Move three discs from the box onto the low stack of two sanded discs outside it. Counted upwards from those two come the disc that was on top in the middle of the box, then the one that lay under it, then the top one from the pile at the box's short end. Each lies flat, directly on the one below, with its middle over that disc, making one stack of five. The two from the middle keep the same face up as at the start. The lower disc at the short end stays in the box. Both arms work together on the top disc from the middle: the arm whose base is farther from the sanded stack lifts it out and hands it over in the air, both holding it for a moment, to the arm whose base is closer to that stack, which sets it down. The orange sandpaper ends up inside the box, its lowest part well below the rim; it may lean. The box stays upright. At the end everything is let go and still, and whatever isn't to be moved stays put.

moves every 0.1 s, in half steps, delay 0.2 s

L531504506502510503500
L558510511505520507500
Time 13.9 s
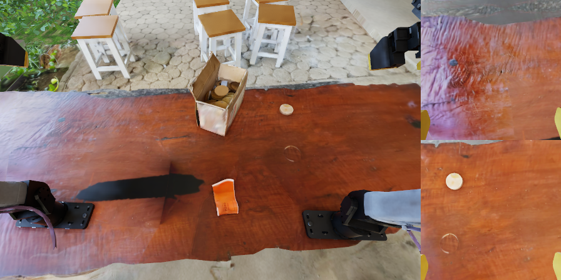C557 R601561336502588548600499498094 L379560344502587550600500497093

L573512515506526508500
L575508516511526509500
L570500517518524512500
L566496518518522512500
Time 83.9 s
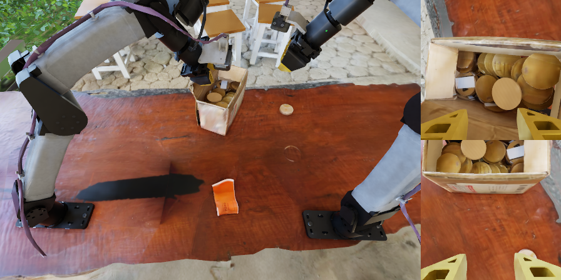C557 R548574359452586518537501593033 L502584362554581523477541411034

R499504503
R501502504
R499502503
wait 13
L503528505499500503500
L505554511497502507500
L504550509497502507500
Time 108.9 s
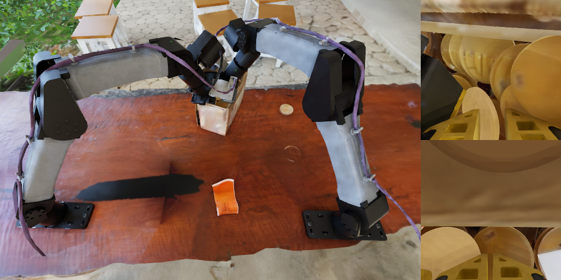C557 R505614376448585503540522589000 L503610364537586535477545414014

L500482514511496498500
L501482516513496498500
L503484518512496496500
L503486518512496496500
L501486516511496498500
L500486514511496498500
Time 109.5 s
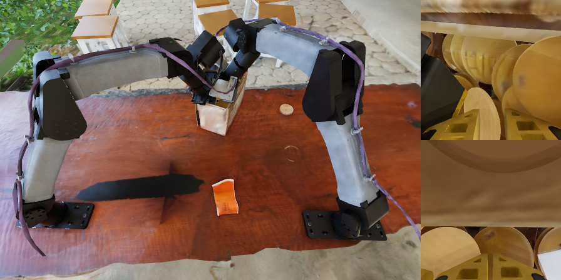C557 R505614376448585503540522589000 L503610364538585536477546414014

L500486514509496499500
L501486512509496499500
L501486512509496499500
L501486512509496499500
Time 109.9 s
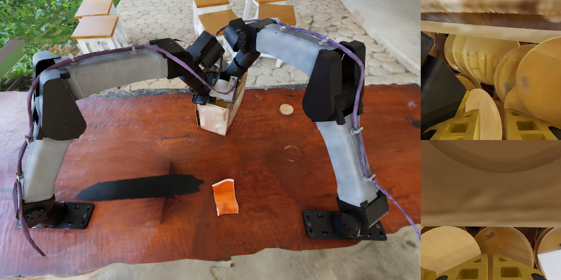C557 R505614376448585503540522589000 L504610365538585537477547415014

L501486509506498498500
L502486506
L503486505
L503486505
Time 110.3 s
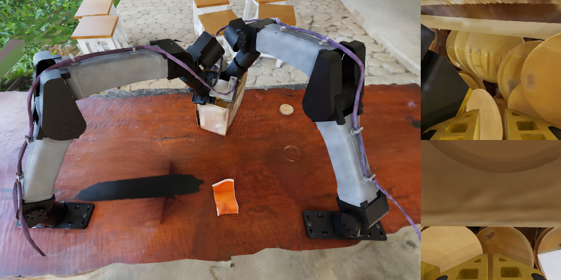C557 R505614376448585503540522589000 L503610366537585538478548415014

L505486504
L505486504
L504486502
L504486502
L504488502
L504488502
L504488502
L503488501
L503488501
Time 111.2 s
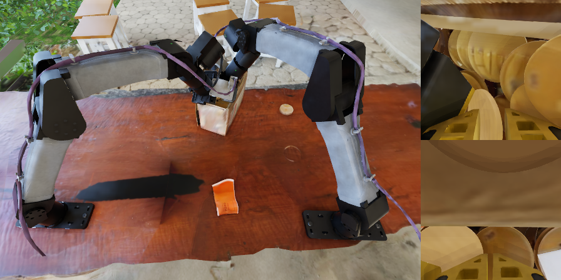C557 R505614376448585503540522589000 L503610366537584539478549415014

L501490502
L501492502
L501492502
L500496500
hold
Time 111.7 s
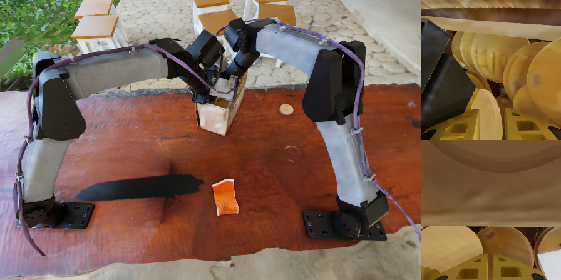C557 R505614376448585503540522589000 L504609366537584540479549416014

hold
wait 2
L499502498500500500495
L499502498500500500495
L499502498500500500495
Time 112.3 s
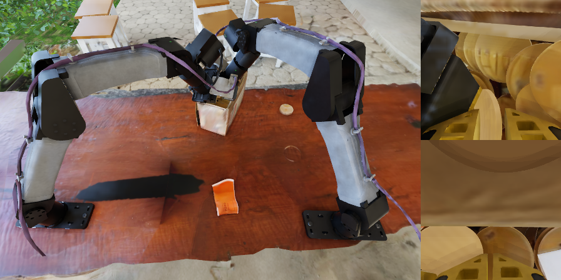C557 R505614376448585503540522589000 L504608366538583540479550416013

L499504498498500501495
L499506496498500504495
L499504496498500504495
L501500494498500504495
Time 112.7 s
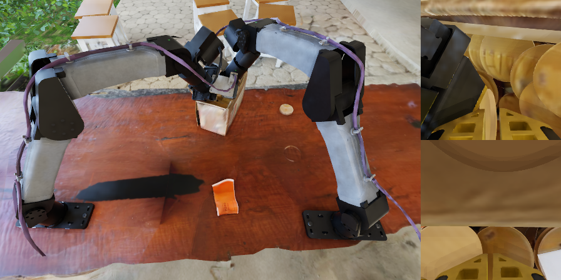C557 R505614376448585503540522589000 L504607367539583541479551416006

L503496493498500504495
L504494492497498502506
L506494491
L506498491
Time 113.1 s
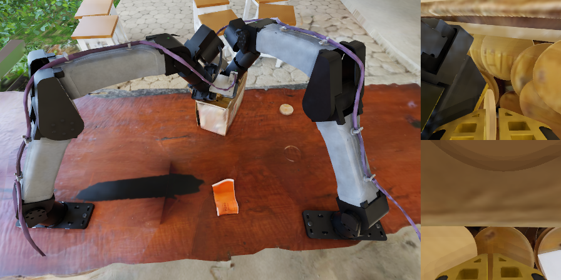C557 R505614376448585503540522589000 L504606366539583540479551416005

L509500492
L508504494
L508506494
L508508494
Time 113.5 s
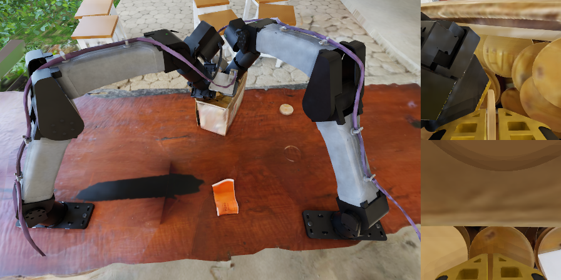C557 R505614376448585503540522589000 L503604366538583540478550416005

L509510496
L508510494
L508512497
L506516498
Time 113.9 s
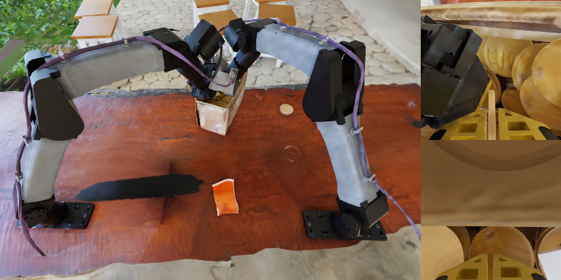C557 R505614376448585503540522589000 L504603365538583540478550416004

L506518501
L506518501
L504518502
L503518501
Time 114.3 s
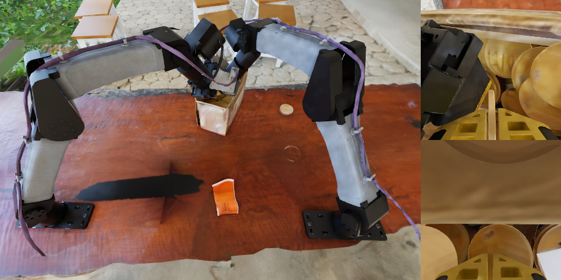C557 R505614376448585503540522589000 L504602365538583540480550416004

L501516502
L498512501
L498508501
L497506499
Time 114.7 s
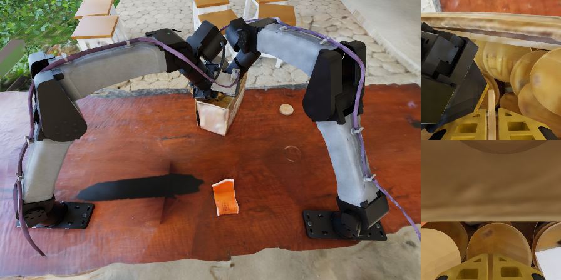C557 R505614376448585503540522589000 L505603365538583540479550416004

L496504501
L496504501
L497504499
L497504499
L497504499
L497504499
L497504499
L497504499
L497504499
L497504499
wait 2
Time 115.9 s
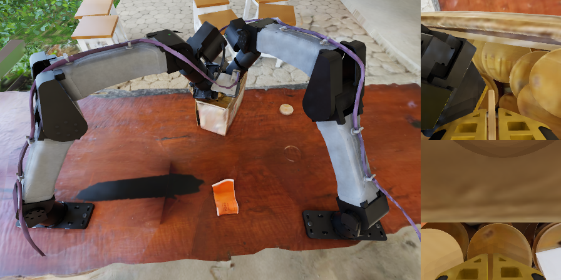C557 R505614376448585503540522589000 L505604365538583540479550416004

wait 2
R505484507503500498500 L498482494
R507468514507500495500 L497462485
R513440518517502496500 L493434473
R519432521525502495500 L490406461502500499500
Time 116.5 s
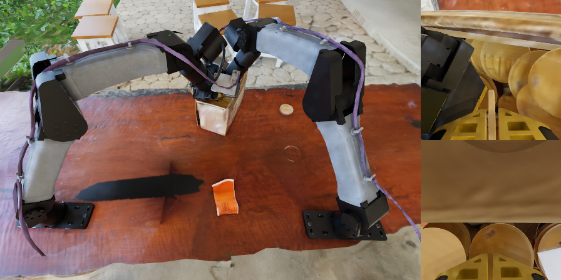C557 R505612376448585503540522589000 L505604365538584540479550416004

R539428504525502495500 L494382446
R551400496530500498500 L492368432503500498500
R561388490532500504500 L497376436505506489500
R564392494530500508500 L500406444506512484500
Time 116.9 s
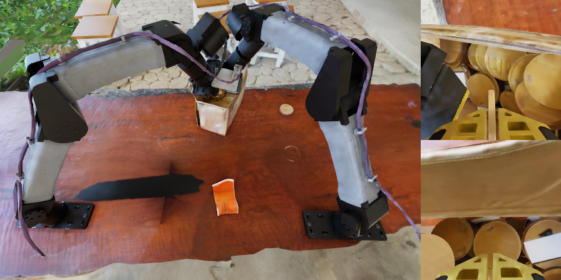C557 R506603376449585509540515590000 L506596361539583540479550416004

R566414501527500508500 L497432451504514481500
R572436506524498513500 L516428460506518474500
R573448500520492518500 L540414463511524463500
R573444493521488524500 L553406461512526458500
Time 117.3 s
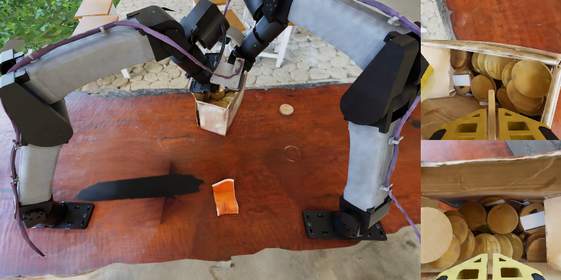C557 R514586370446582517538506592000 L506589355542582539477552417004

R550446502520490522500 L544414462512524465500
R545442495524488525514 L544410462511524463500
R546442490525486526509 L546408461513526462500
R560444478525484526500 L546406458512528460500
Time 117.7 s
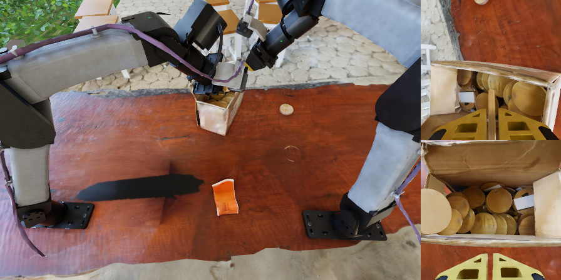C557 R525580367439577519535505594003 L511586351554575538477556420004

R549450490523490523500 L540408463512524465500
R546448485528488522519 L540404460512524465500
R543452475529486524519 L541404457513526462500
R553452464531486527510 L543402453513528459500
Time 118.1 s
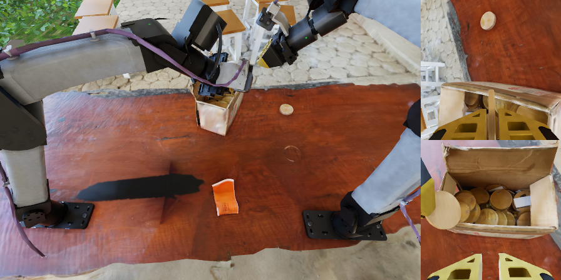C557 R534573362431570521530502595013 L516583349564568534477560423004

R546454478528490522500 L535406459512526465500
R542452473533490523505 L539400458513526462500
R539456465534488525505 L543396453515528458500
R547464455534488525500 L544398450515530458500
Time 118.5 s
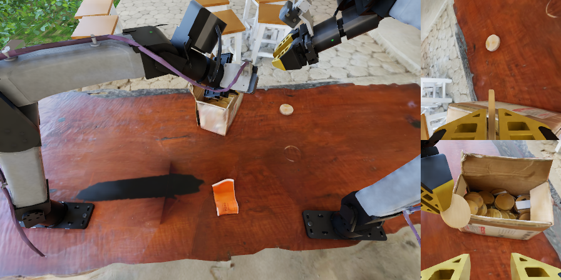C557 R541567356424560523526496596028 L521580345574560530478564427004

R549456451539490524500 L549392444514532456500
R542456444541488525500 L552384442515532455500
R540460438540488526500 L554384441515532455500
R537466441543490524500 L552394442516534453500
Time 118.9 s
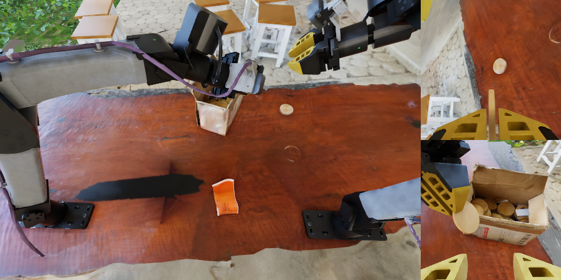C557 R548562347417549527524487596031 L528576342584549524479569431004

R531472450543490524500 L547406445515534455500
R522478458541492520500 L541420454515532458500
R517480469537492518500 L535436459512528465500
R516484477532494514500 L532450461510524472500
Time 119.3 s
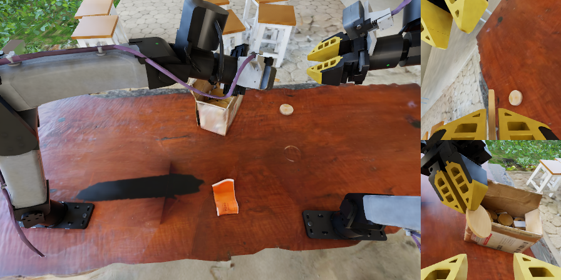C557 R553558336412535532523474594031 L535566336593532516484576437004

R516488484528496512500 L530466462508522477500
R515490487524498510500 L528478466506520484500
R515492490521498510500 L526484470504518485500
R513492491520498508500 L522480472504516485500
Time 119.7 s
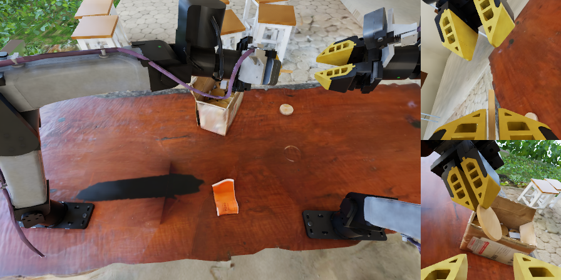C557 R555556331409526533523464590031 L538560333598520509489580441004

R513496491517498507500 L519474472506516484500
R515498490517500507500 L519470472506516484500
R513498494513500505500 L518472473505514487500
R512500499511500505500 L515478475503512491500
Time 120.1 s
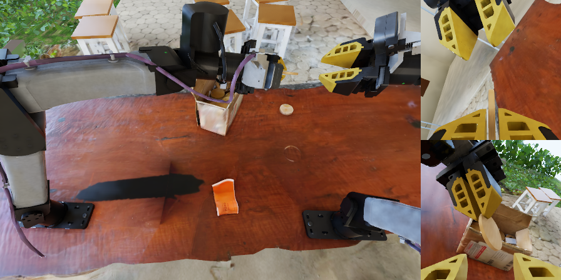C557 R556555328408520534523459588031 L540560332599516505490581442004

R508500504509500503500 L512478479503510491500
R509502506505500504500 L509474482503508491500
R509504506 L507472483503508491500
R509504506 L507476483503508493500
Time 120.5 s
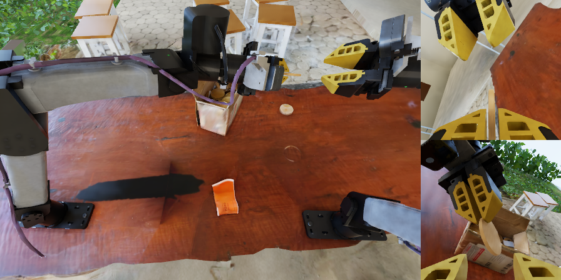C557 R556555327408518534523456587031 L541560331599514503490581443004

R507504507 L506478484501506494500
R505504507 L505480489501504494500
R503502505 L504484495
R502502503 L502490499
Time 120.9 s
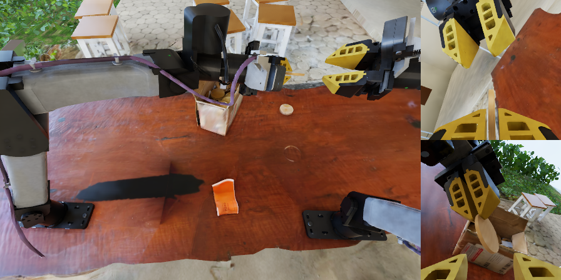C557 R557555327408517535524455586031 L542558329599512501490582444004

R502504503 L499496503
R501504504
R501504504
hold
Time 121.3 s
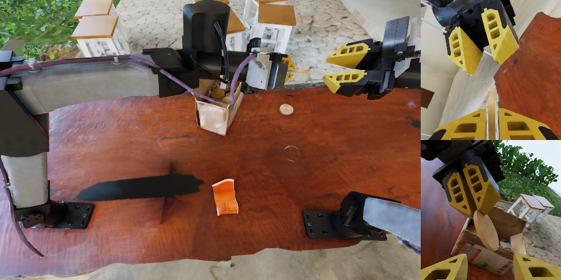C557 R557554327408516535524454585031 L543557328599510500491583444004

hold
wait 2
R496504501513500494500
R494508502526498489500
R489508502539496485500
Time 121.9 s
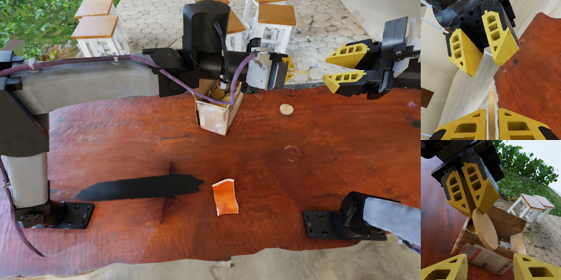C557 R557555328408516535524454585031 L543557328599510500491582444004

R488502501548494481500
R484498499554494480500
R484498501556494479500
R484500501555494477500
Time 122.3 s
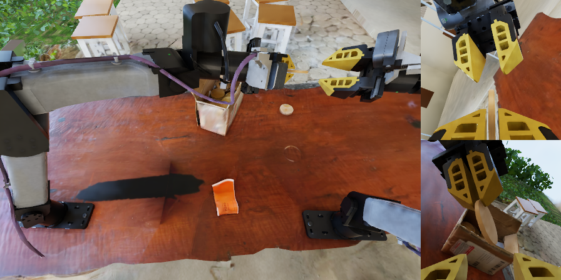C557 R557558329407515535521442579031 L543557328599510500491582444004

R485498503556496476500
R489498502544498482500
R493496500530500487500
R496492501520502491500
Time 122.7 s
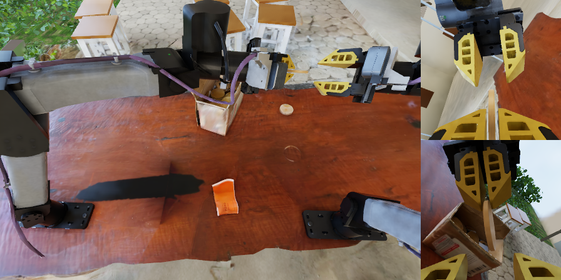C557 R555559329407514534513425565031 L543557328599510500491582444004

R496492498514502493500
R496494498512502492500
R495494496510502493500
R495496496507502495500
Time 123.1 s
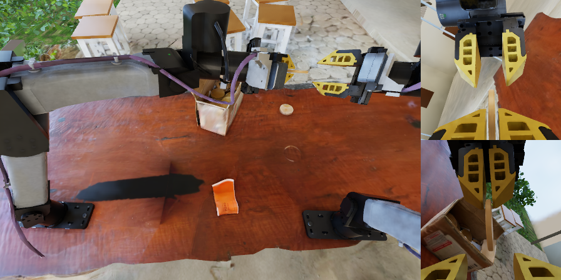C557 R555559329407514535510420559031 L543557328599510500491582444005

R498496497
hold
hold
hold
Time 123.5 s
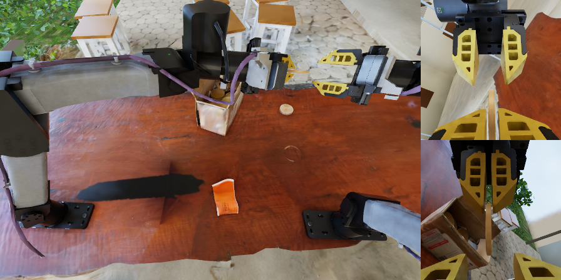C557 R554558329408515536508417555031 L543557328599510500491582444005

hold
R488502504
R479504505
R473502504
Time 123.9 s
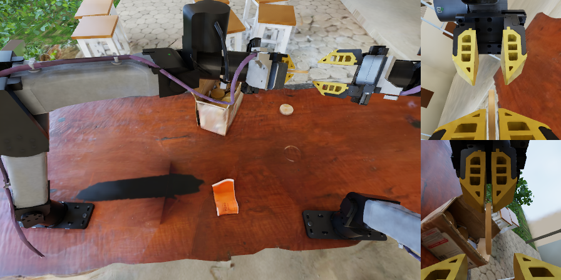C557 R554558329408515537508417555031 L543557328599510500491582444005

R482496505
R488492508
R488492511
R485496510
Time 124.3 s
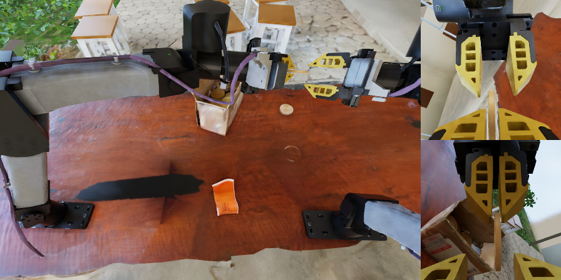C557 R550560329408516535508418557031 L543557328599510500491582444005

R485496510
R490496510
R494496509
R498496508
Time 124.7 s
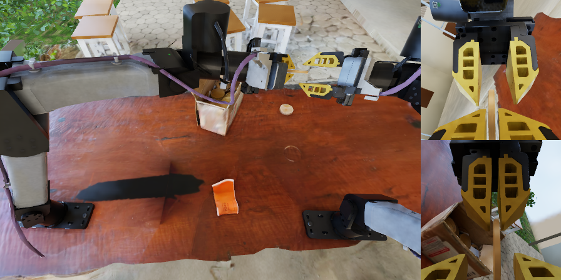C557 R548560330408516535508418557031 L543557328599510500491582444005

R502496506
R501496504
R501498504
R501498504
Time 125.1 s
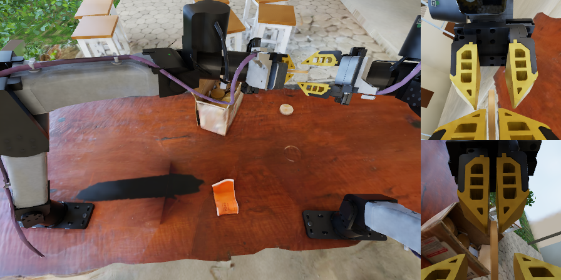C557 R547559330408515536508418556031 L543557328599510500491582444005

hold
hold
R500500500500500500495
R500500500499500498495
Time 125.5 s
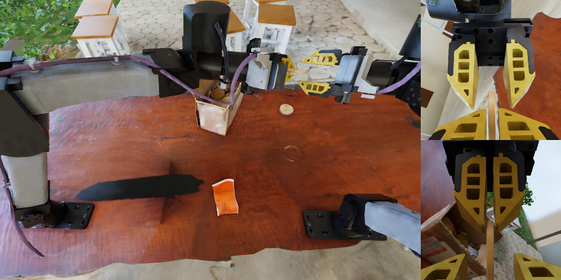C557 R547559331408515536509418556031 L543557328599510500491582444005

R500500500499500498490
R500500500499500498490
R500500500500498500490
R500500500500498500490
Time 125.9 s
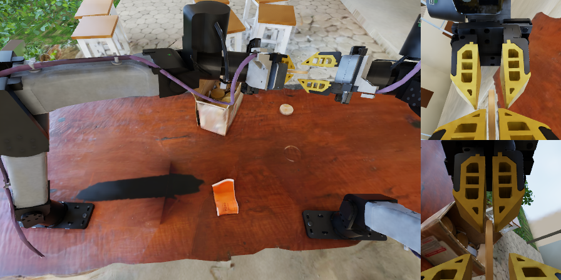C557 R547559331408515537509418556022 L543557328599510500491582444005

R499500498500498500492
R500500500500498500494
R499500498500498500495
R500498500500498500495
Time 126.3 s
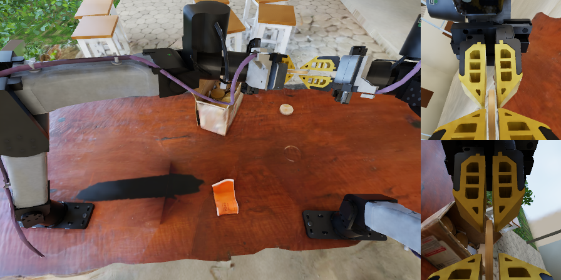C557 R547559331408515537509418556007 L543557329599510500491582444005

hold
hold
R501498497500500500505
hold
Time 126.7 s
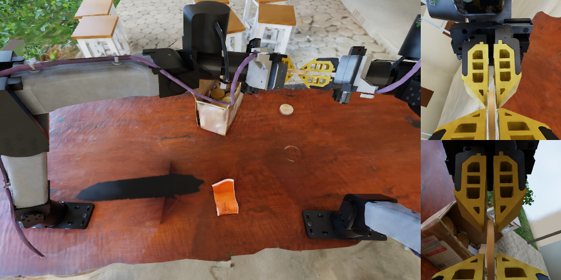C557 R547559331408516536508418556005 L543557329599511500491582444005

hold
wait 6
L499498498500500500523
L500498500500500500523
L500498500500500500514
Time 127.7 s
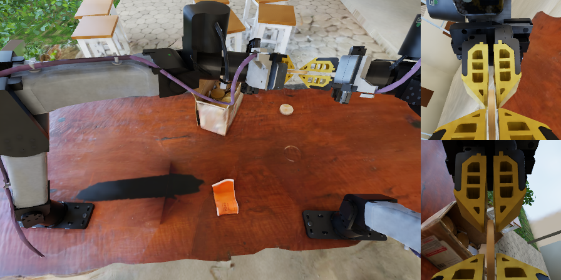C557 R547560331408516536508418557005 L543557329599511500491582444009

R500494500
R500494500
R500496500
R499496503
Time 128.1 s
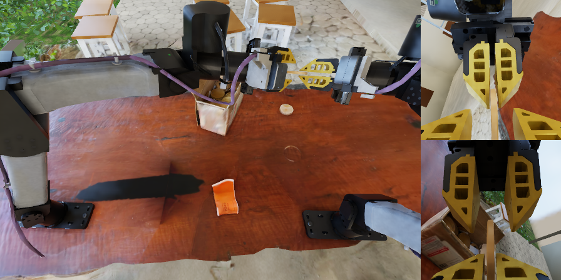C557 R547560331408516536508418557005 L543557329599511500491582444027

hold
L473496499
L446496499
L420498487497500507500
R501494504 L403482482494500509500
R502494506 L406488477492500513500
R503496505 L410498472490500517500
